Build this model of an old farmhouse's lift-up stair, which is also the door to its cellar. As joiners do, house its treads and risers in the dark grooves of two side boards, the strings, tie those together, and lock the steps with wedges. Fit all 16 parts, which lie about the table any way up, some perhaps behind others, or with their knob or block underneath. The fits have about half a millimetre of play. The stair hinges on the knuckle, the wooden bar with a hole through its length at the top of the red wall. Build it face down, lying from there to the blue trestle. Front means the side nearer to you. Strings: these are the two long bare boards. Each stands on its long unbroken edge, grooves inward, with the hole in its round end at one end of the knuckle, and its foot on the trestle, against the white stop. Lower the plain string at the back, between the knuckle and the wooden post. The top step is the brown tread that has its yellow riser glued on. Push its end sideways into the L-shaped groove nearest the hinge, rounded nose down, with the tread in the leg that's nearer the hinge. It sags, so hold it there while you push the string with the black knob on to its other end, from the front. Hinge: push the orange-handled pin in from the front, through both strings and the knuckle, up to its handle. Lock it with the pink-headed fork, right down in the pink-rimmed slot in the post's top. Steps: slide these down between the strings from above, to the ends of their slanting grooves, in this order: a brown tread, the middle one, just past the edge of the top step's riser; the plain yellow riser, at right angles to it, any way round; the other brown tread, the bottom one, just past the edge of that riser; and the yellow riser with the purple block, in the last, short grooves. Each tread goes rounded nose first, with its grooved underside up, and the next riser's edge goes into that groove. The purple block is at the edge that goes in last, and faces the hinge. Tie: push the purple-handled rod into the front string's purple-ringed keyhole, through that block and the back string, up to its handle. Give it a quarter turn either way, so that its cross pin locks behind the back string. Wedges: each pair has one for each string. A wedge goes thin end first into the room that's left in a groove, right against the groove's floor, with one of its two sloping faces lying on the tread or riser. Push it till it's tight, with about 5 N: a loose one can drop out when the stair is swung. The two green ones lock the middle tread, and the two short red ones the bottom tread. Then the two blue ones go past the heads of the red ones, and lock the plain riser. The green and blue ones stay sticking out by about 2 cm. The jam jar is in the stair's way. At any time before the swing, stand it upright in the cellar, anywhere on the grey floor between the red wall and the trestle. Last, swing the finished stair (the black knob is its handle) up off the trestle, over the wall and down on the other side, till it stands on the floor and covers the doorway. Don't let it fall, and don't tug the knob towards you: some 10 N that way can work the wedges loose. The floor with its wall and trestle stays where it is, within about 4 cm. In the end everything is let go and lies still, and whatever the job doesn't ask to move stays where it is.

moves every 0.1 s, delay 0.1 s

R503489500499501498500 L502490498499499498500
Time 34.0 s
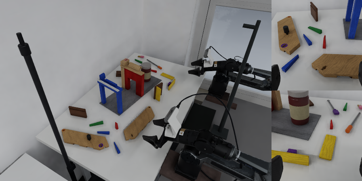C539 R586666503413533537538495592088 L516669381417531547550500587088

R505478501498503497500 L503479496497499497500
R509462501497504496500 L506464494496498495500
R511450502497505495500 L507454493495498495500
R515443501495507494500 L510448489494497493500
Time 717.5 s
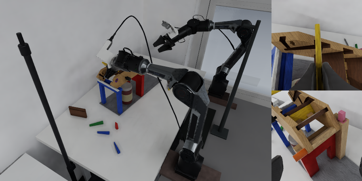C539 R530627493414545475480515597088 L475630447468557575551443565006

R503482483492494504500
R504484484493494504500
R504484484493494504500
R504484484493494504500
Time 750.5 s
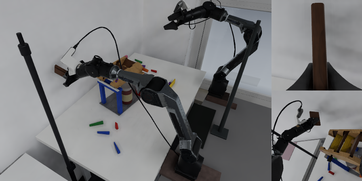C539 R540589489407520469494575566088 L421631436424546547538471588010

R482502506498505500500 L518463522505508511492
R480504507500504500500 L522475528502510509492
R480506510500505499500 L526482533501511507492
R482506510500505499500 L528487535500512506492
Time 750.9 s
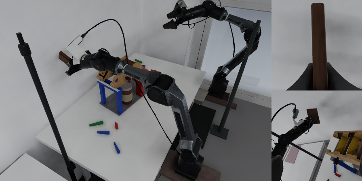C539 R537588488407519469494576565088 L428621442426538556550475583010

R485505511501505500500 L530491536499512505492
R488504511501505500500 L531494535498513504492
R490503512501504500500 L532497535498513504492
R491504512501504500500 L533498534498513503492
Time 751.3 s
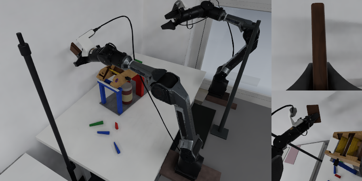C539 R536589487407519469495576564088 L437618450433537564561480577010

R491504512501504500500 L534498534498514503492
R492504510501504500500 L534499533498514503492
R492504510501504500500 L535499532498514503492
R492504511501504500500 L536499531499514503492
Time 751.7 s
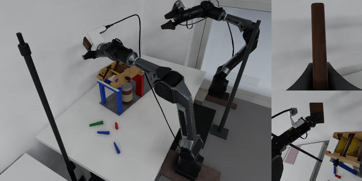C539 R535589487407519469495576565088 L449616459442539572574487566010

R492504511501504500500 L536499531499514503492
R492504511501504500500 L537499530500514503492
R492504511501504500500 L539499529500514503492
R492504511501504500500 L538499528500514502492
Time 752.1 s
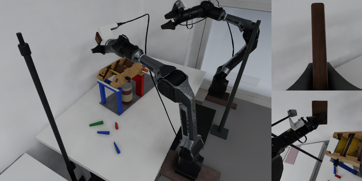C539 R535589487407519469495576565088 L461614466452539579584494554010

R492504511501504500500 L539499527500514502492
R493504509501503500500 L540500526500514502492
R495503506 L539498525501514502492
R498502503 L541498524501514502492
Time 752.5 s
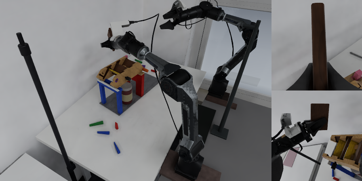C539 R534589490406519472496576565088 L475612473465539585593501538010

R499501502 L542499524501515502492
L541500523501514502492
L542500521502515502492
L543500520502515501492
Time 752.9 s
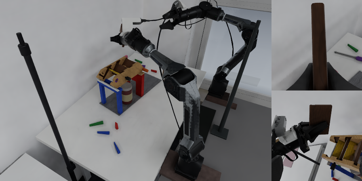C539 R534589490406519472496576565088 L488609477477538590597508522010

L541500519502515501492
L543500518502515501492
L542500517503514500492
L539500516503513500492
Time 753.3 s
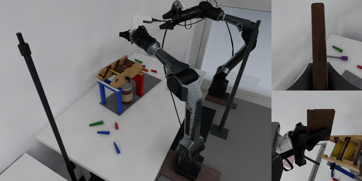C539 R533590490406519472496576565088 L499607480488536592599514508010

L530502514502510498492
L524504513502508497492
L521505512502507496492
L520504511502507496492
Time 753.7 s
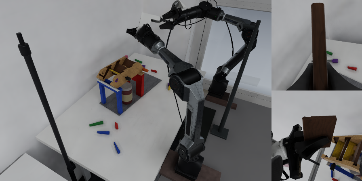C539 R533590490406519472496576565088 L507605481496535594598519497010

L519505511502506496492
L516506511501505495492
L514507511501505495492
L513507510501505494492
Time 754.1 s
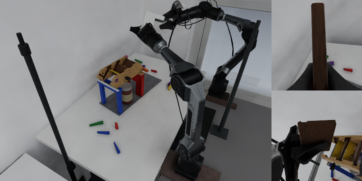C539 R533590490406519472496576565088 L512604482500535594597522492010

L513506511502505495492
L514505511502504495492
L511505510502503494492
L508507510501502493492
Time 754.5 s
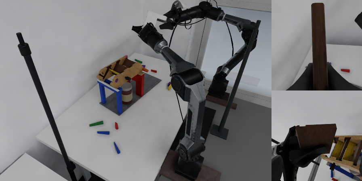C539 R533590490406519472496576565088 L515603482503534594596524488010

L505508510501501493492
L504509510501501493492
L504509510500501493492
L503509510500501493492
L503509510501501492492
L503508510501501492492
L503508510501501493492
L503509510501501493492
L503509510501501493492
L503509510501501493492
L502509510501501493492
L502509510501501493492
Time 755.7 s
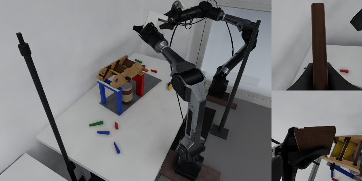C539 R533590490406519472496576565088 L515603482504534594596524487010

L502508510501500492492
L502509510500500492492
L502509510500500492492
L502509510501500492492
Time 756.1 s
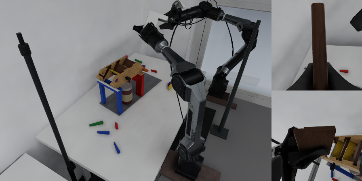C539 R533590490406519472496576565088 L515603482504534594596524487010

L502508510501501493492
L502509510501501493492
L502508510501501493492
L502508510501501493492
L502509510501500493492
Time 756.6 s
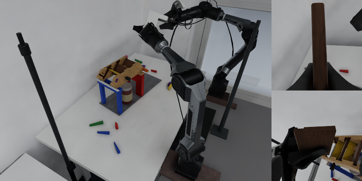C539 R533590490406519472496576565088 L516603482504534594596524487010

L502508510501500493492
L502508510501501493492
L502508510501501493492
L502508510501500493492
L502508510501500493492
L502508510501500492492
L502508510501500492492
L502508511501500492492
L502508511501500492492
L502508510501500492492
L502508510501500492492
L502508511501500492492
L502508511501500492492
L502508510501500492492
L502508510501500492492
L502508510501501493492
L502508510501500493492
L502508510501500493492
L502508511501500492492
L502509511501500492492
L502509511500500492492
L502509511501500492492
L502508511501501492492
L502508511501501493492
L502508510501501493492
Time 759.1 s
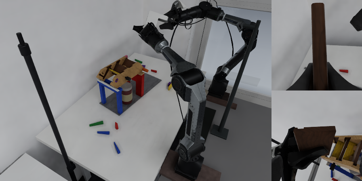C539 R533590490406519472496576565088 L516603482504534594596524487010

L502508511501501493492
L502508511501501493492
L502508511501501493492
L502508510501501493492
L502508511501501493492
L501508510500500494492
L500509509500500495492
L501509509500500495492
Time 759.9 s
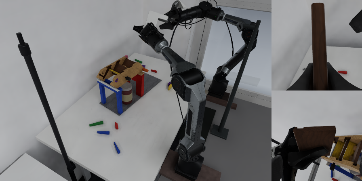C539 R533590490406519472496576565088 L516603483505533594597522487010

L501508509500500495492
L501508509500500495492
L500508509500500495492
L500508509500500495492
L500508508500500495492
L500508508500500495492
L500508509500500495492
L500508509500500495492
L500508508500500495492
L500508508500500495492
L500508509500500495492
L500508509500500495492
L500508508500500495492
L500508508500500495492
L500508509500500495492
L500508509500500495492
L500508508500500495492
L500508508500500495492
L500508508500500495492
L500508509500500495492
L500508509500500495492
L500506507500500495492
L500504506501500495492
L501503506501500496492
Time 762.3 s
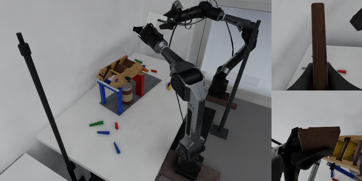C539 R533590490406519472496576565088 L516604483505534594597521487010

L501503506501500496492
L505502506501501497492
L509502506501503498492
L511501506501504498492
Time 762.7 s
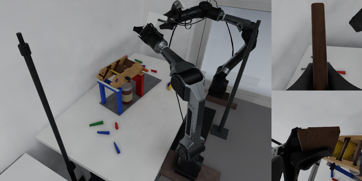C539 R533590490406519472496576565088 L517604483506534594597521486010

L512501505501504498492
L512500505501504498492
L513500505501504499492
L514499504501504499492
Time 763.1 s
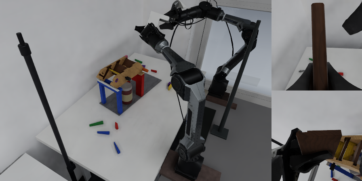C539 R533590490406519472496576565088 L519604484509533594596522483010

L511499504501504498492
L508500503501503498492
L506499502501502498492
L505499503501502498492
